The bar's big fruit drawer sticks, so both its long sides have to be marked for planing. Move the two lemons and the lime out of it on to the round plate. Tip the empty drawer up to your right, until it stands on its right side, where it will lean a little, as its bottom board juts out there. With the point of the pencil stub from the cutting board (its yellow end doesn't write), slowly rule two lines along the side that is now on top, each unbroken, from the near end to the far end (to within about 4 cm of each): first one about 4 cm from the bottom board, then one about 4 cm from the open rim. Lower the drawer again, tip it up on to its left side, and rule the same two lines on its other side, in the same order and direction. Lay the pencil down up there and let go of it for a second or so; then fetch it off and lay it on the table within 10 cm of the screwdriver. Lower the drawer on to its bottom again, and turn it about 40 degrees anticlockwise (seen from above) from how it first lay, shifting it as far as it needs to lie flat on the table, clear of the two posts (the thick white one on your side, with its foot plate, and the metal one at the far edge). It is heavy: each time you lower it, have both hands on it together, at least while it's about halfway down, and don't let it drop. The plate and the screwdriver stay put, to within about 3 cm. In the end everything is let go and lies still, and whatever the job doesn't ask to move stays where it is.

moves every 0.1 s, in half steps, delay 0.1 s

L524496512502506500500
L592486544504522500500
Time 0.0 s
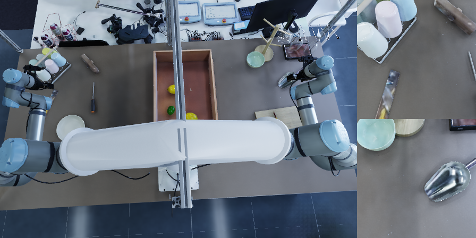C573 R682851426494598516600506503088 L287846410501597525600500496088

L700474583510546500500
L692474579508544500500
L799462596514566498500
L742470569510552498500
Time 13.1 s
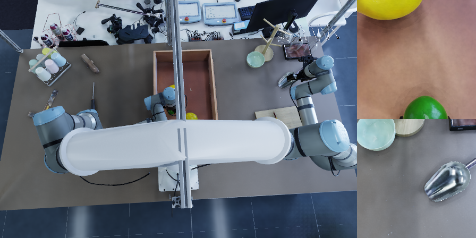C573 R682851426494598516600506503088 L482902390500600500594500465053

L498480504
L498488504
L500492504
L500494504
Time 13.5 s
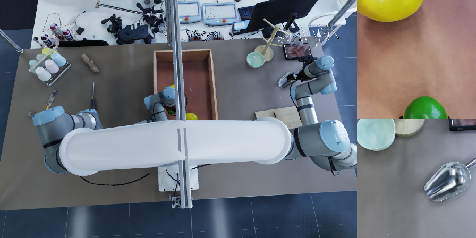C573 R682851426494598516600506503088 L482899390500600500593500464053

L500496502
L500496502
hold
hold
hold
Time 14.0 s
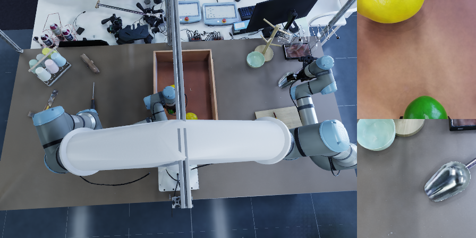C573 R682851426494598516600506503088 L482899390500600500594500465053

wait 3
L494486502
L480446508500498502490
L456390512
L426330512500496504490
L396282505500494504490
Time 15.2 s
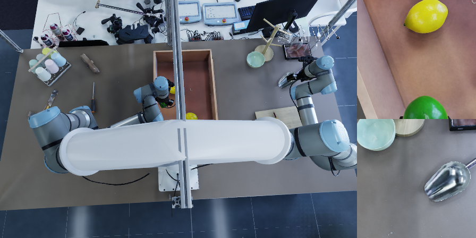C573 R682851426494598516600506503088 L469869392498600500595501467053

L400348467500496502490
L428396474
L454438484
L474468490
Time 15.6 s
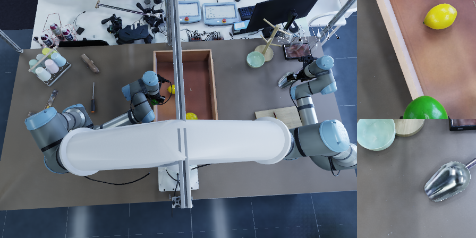C573 R682851426494598516600506503088 L457849388498600500595502469053

L486486496
L492494498
L496498500
hold
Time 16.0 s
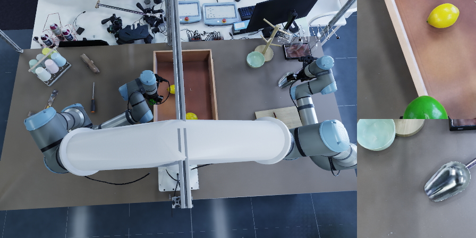C573 R682851426494598516600506503088 L456847387498600500595502469053

hold
L492508504
L470524518500498500490
L432550536500494500490
L384580555500490502490
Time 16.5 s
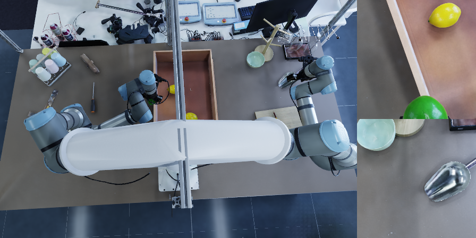C573 R682851426494598516600506503088 L453848389498600500595502470053

L328608573500486502490
L272628583500484502490
L308604565500486502490
L264612561500484502490
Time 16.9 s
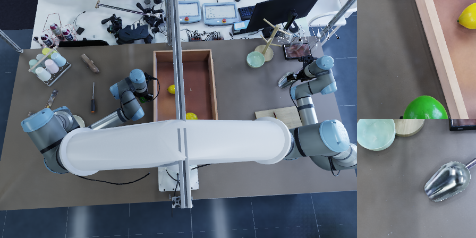C573 R682851426494598516600506503088 L432861397497600500597503475053

L322580539500488502490
L266592533500484500490
L210598518500480500490
L254580511500484500490
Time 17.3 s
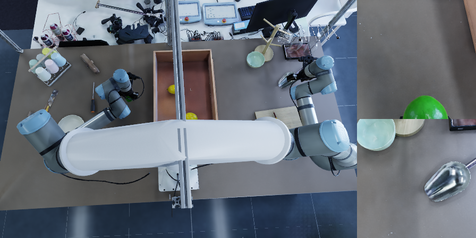C573 R682851426494598516600506503088 L410870402496600500598504480053

L206582490500482500490
L280558485500486500490
L234558461500484498490
L298542463500486498490
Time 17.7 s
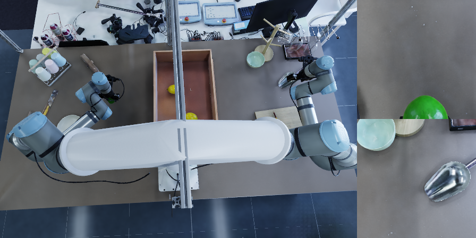C573 R682851426494598516600506503088 L378880402496600499599504487053

L250542437500484498490
L221540404500482496490
L270530417500484498490
L257526391502484496490
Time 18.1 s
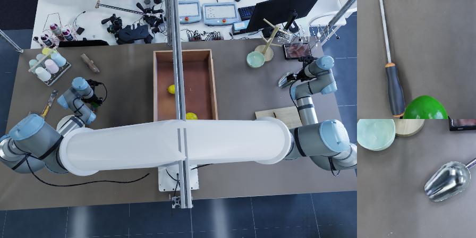C573 R682851426494598516600506503088 L345886394497600499600503495053

L267518373502484496490
L321512395502488496490
L331508387502488496490
L357506395500488498490
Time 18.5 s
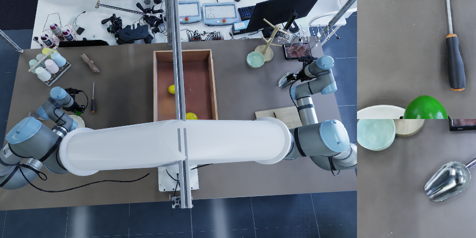C573 R682851426494598516600506503088 L322888383499600500600501500053

L386504413500490498490
L420502438500494498490
L452502462
L474502480
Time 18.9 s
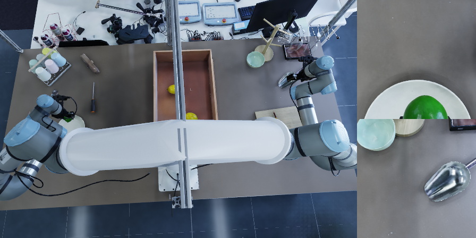C573 R682851426494598516600506503088 L308888372500600500600500504053

L488502490
L494502494
hold
hold
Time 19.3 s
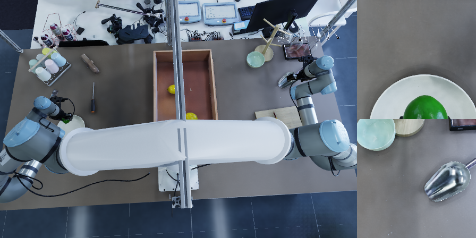C573 R682851426494598516600506503088 L305888370500600500600500504053

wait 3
L504512502
L506524502
L506534504
L508540504
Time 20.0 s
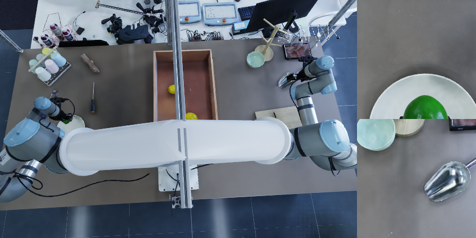C573 R682851426494598516600506503088 L305889370500600500600500504053

L506544504
L508546502
L508548502
L506540502
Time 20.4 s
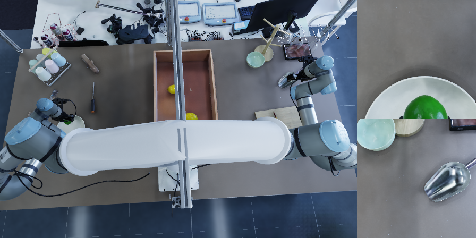C573 R682851426494598516600506503088 L306895370500600500600500504053

L506538502
L504536502
L504536502
L502534502
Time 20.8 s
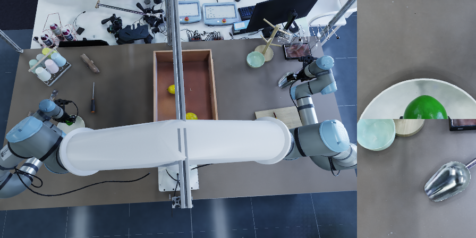C573 R682851426494598516600506503088 L306900370500600500600500504053

L502526502500500500524
L502516502500500500524
L502510502500500500524
L502504504500500500524
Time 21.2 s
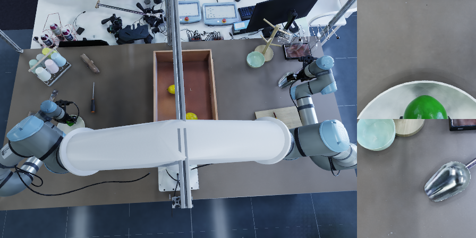C573 R682851426494598516600506503088 L306903370500600500600500505055

L502502504500500500520
L502500502500500500505
hold
hold
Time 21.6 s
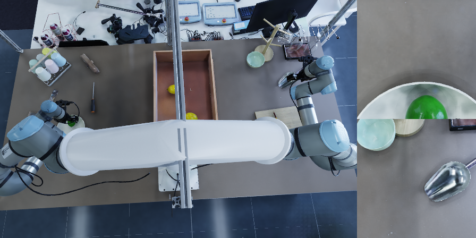C573 R682851426494598516600506503088 L307903370500600500600500505077

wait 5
L500488500
L500476500
L498470500
L496462498500500500511
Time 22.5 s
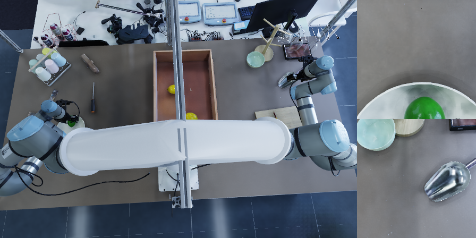C573 R682851426494598516600506503088 L307901371500600500600500504077

L496458498500500500511
L498454498500500500511
L498452498500500500511
L498450498
